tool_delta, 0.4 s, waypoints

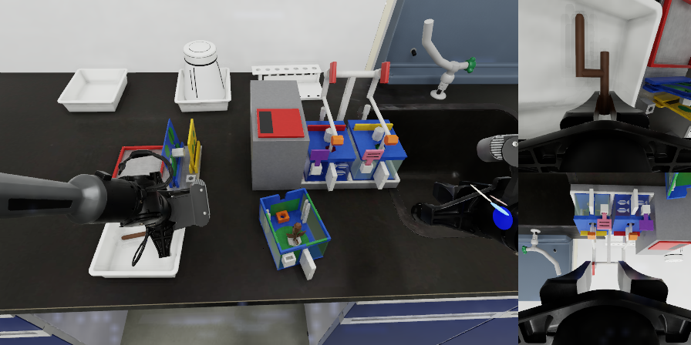R 280 328 258, -6 55 83, -100 1 -7, 30. L -186 552 351, -9 88 46, -19 -47 86, 12. Camera 604, 2 75 66, 100 -3 0

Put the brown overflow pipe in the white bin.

R500500500500500500499 L498498507499499499488
